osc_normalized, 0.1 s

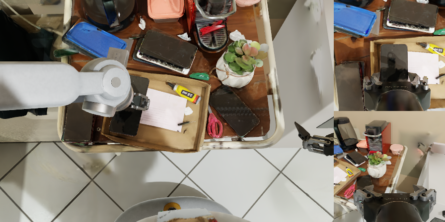R 298 -339 166, 78 22 -59, 27 -96 0, 102. L 396 97 53, 18 -9 -98, -28 -96 3, 76. Camera 88 23 1002, 28 -2 -96, -8 -100 0

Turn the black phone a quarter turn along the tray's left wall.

[0.000, 0.000, 0.000, 0.000, 0.000, 0.000, -1.00, -0.002, 0.003, -0.003, 0.004, 0.004, 0.002, -0.20]
